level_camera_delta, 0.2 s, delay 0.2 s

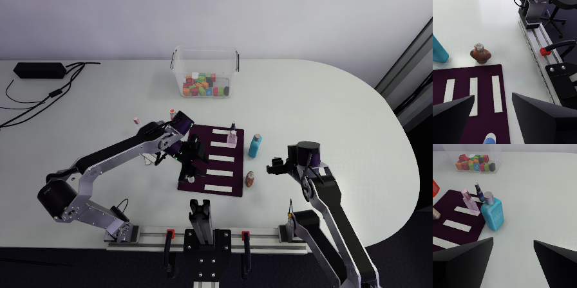R 222 715 359, -11 71 70, 99 0 16, 50. L -47 721 327, 58 81 -10, -19 2 -98, 47. Camera 884, -1 86 50, 100 1 0

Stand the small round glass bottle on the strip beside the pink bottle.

R500500500500500500501 L406554526496497479501
